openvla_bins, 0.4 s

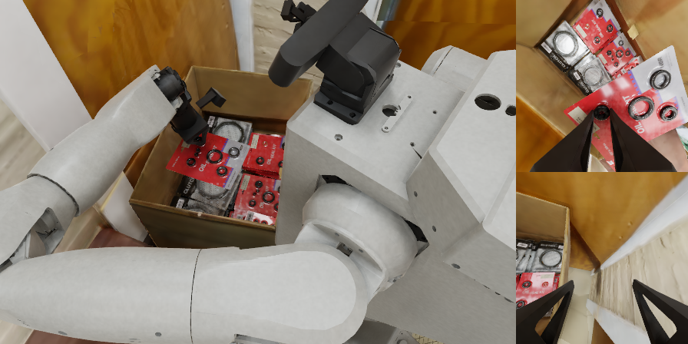R 86 -394 1120, -64 -7 77, 27 -96 13, 89. L -150 -83 985, 20 43 88, 60 65 -46, 24. Camera 979, 0 -51 -86

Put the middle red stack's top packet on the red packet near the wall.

128 128 128 128 128 128 252 104 152 111 130 127 129 0
